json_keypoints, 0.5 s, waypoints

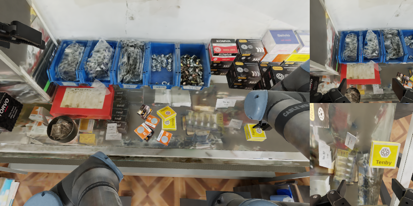R 352 -387 87, -3 12 -99, -99 -11 1, 88. L 376 321 432, 48 -3 -87, -4 -100 1, 88. Camera 58 -10 734, 48 2 -88, 3 -100 -1
{"right": {"points": [354.7, -401.6, 206.3, 405.0, -380.5, 86.7, 298.1, -392.7, 87.9]}, "left": {"points": [318.0, 324.7, 537.2, 374.1, 267.6, 432.8, 378.2, 375.1, 431.7]}}

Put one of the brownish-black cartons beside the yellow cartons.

{"right": {"points": [397.9, -164.4, 208.7, 440.5, -135.5, 87.7, 344.9, -184.2, 90.0]}}
